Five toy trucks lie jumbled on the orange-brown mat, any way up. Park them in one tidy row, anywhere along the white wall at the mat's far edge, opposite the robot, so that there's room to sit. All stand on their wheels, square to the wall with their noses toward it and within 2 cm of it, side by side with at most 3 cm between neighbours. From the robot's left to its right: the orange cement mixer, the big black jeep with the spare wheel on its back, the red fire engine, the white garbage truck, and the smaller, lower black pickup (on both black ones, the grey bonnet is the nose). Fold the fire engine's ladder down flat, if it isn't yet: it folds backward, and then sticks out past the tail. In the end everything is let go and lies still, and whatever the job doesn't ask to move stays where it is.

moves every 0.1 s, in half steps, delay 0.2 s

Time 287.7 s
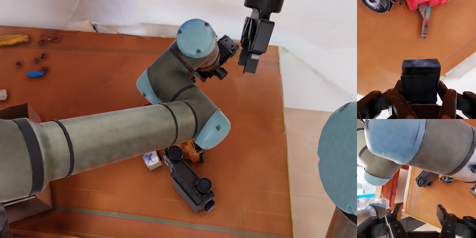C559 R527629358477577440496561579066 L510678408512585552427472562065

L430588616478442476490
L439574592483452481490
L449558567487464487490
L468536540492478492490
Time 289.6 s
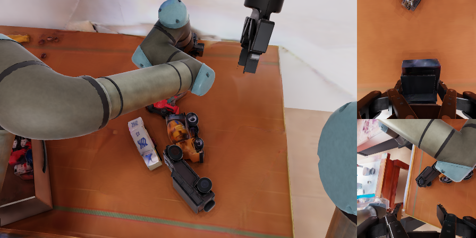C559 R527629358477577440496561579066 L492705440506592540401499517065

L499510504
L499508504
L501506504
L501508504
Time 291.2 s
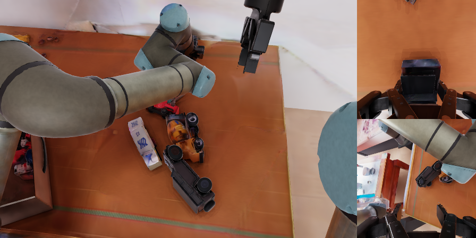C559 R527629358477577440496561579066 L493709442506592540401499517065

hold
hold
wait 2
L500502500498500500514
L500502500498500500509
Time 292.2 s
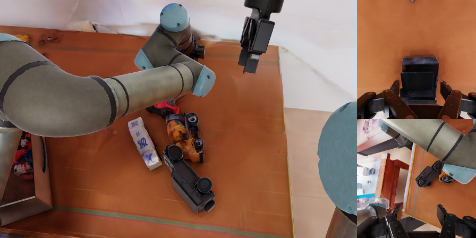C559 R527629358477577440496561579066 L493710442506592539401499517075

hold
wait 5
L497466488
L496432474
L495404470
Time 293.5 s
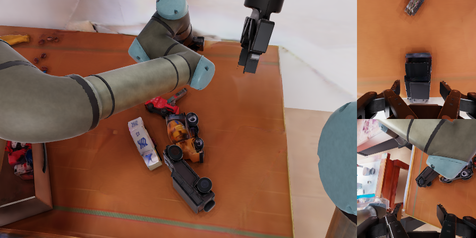C559 R527629358477577440496561579066 L492694438506592540401499517074

L500472498
hold
hold
L500502490498498500500
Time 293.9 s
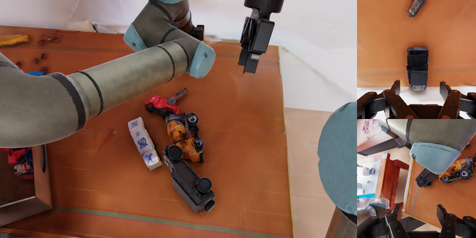C559 R527629358477577440496561579066 L492684437506592540401499517074

L500498463496494499500
L501496424493486495500
L498492384492480492500
L491494350490474490500
L479496326488470490500
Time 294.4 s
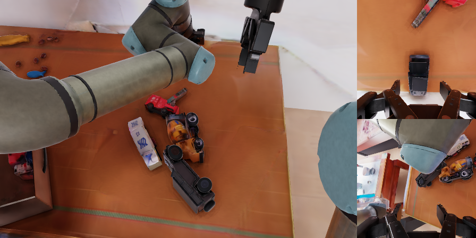C559 R527629358477577440496561579066 L492683428506593537401501512074

L466504311488464490500
L452512304488462490500
L435522303488462492500
L423528314488464492500
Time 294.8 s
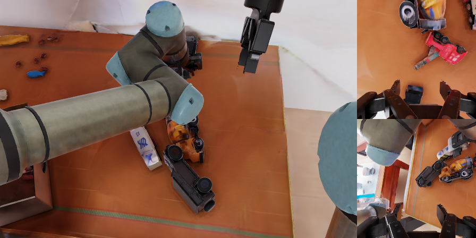C559 R527629358477577440496561579066 L488683397504595532401507491074

L416534328490466494500
L418536353491468496500
L423536378493472497500
L437532412496478499500
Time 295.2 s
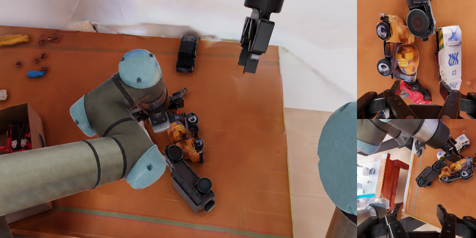C559 R527629358477577440496561579066 L474689363502597526406510468074

L459522444498488498500
L483510477
L496502493
hold
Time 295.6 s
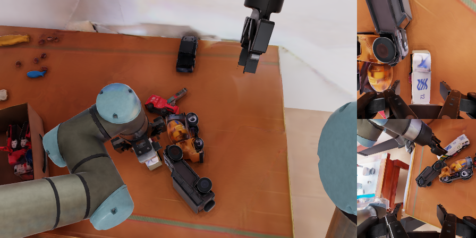C559 R527629358477577440496561579066 L464693348500597523410510457074

hold
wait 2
L498508500500500500495
L499516504500498500495
L499522506
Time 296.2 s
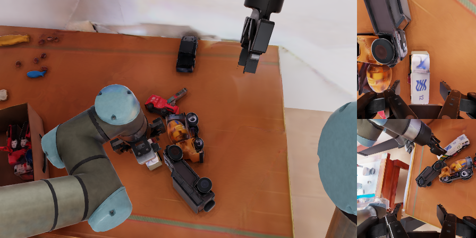C559 R527629358477577440496561579066 L463694348500597523410510457074

L499516504
L498516502
L501518504
L499522504
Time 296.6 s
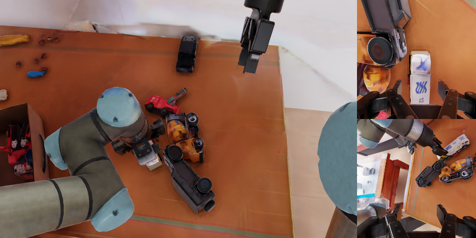C559 R527629358477577440496561579066 L463696349500597523411510456069

L499514504
L498514502
L501514504
L499518504
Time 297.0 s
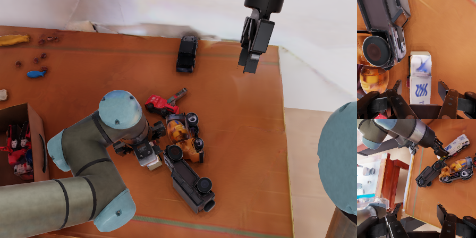C559 R527629358477577440496561579066 L463699349500597523411510456069

L499516504
L498516502
L501514504
L499512504
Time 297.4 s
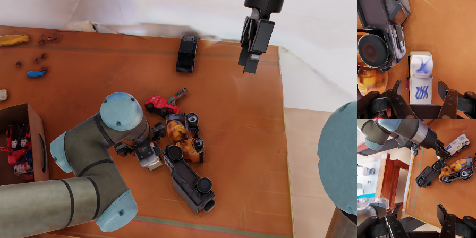C559 R527629358477577440496561579066 L463702350500597523411510456069

L499512504
L498510502
L500510502
L500508500
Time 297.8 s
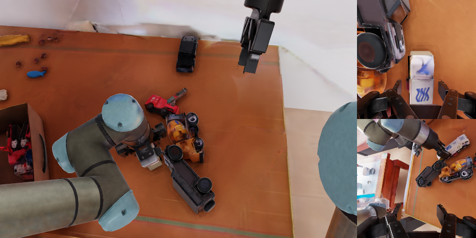C559 R527629358477577440496561579066 L463704350500597523411510456069

L500508502
L498506502
L498506502
L500506502
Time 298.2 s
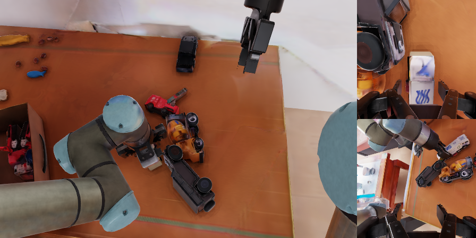C559 R527629358477577440496561579066 L463706350500597523411510456069

L500508500
L500508502
L498506502
L498506502
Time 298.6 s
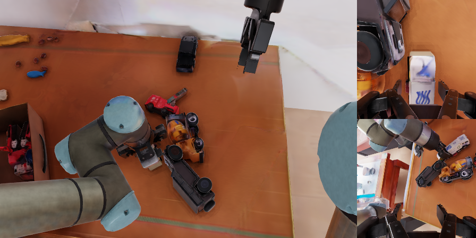C559 R527629358477577440496561579066 L463706351500597523411510456069

L500506502
L500506500
L500506502
L498506502
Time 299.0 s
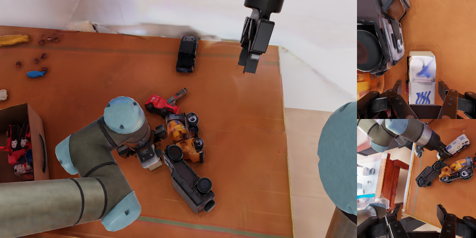C559 R527629358477577440496561579066 L463707351500597523411510456069

L500504502
hold
hold
hold
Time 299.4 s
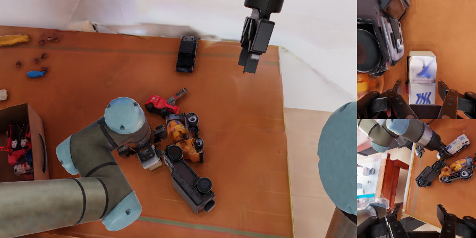C559 R527629358477577440496561579066 L463708351500597523411510456069

L500502500500500500460
L500502500500500500460
L500500500500500500460
L500500500500500500460
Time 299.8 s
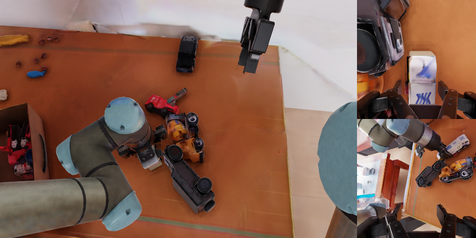C559 R527629358477577440496561579066 L463708351500597523411510456059

L498500500500500500460
L500500500500500500460
L500500500500500500460
hold
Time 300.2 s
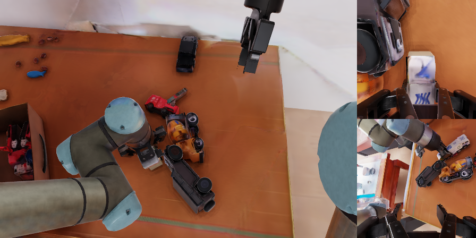C559 R527629358477577440496561579066 L463708351500597523411510456045

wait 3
L500454502
L499408504500502500490
L504388528500518500490
L506406546500532500490
L508424562500542498490
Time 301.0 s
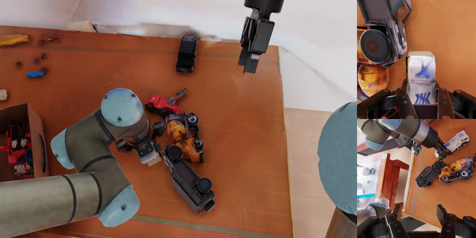C559 R527629358477577440496561579066 L463699352500597523410510457045

L508428562500542498490
L506434564500542498490
L508436562500542500490
L505460540502528500490
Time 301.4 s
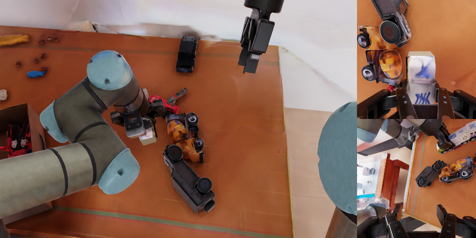C559 R527629358477577440496561579066 L465684362506597522402510481045

L502482516502512500490
hold
hold
hold
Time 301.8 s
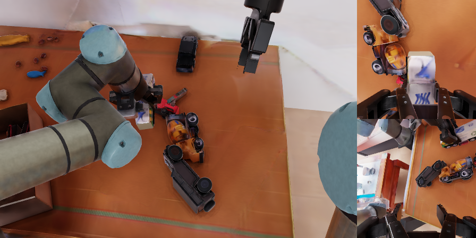C559 R527629358477577440496561579066 L465678368509597521401511496045

hold
L505498511
L517498537500502500490
L532498577498506500490
L542504614498510500490
L543512646498512500490
L540526669498514500490
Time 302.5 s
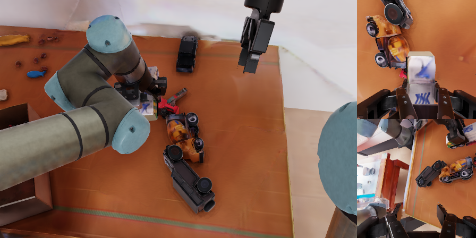C559 R527629358477577440496561579066 L469677377510597521401511498045

L530542686498514500490
L518558689500514498490
L502568684500514498490
L491572668500514498490
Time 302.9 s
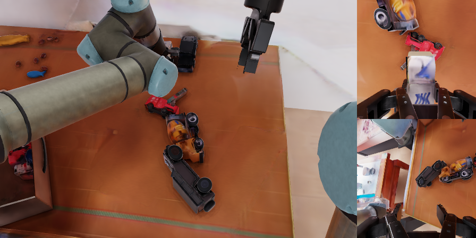C559 R527629358477577440496561579066 L476682408512597519401511507045

L481570642500512500490
L479562605500508500490
L484542565
L492522528
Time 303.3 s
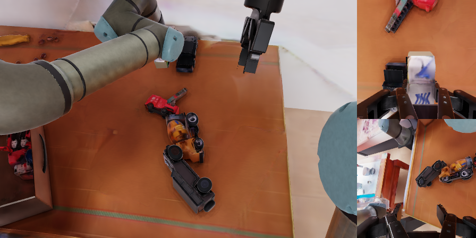C559 R527629358477577440496561579066 L474694438514597518402512515045

L497508507
hold
hold
hold
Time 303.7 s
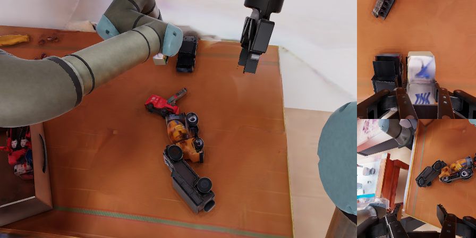C559 R527629358477577440496561579066 L473698443514597518402512516045

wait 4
L501506504
L501514506
L502518508
L501516506
L501514506
L501512506
L501512506
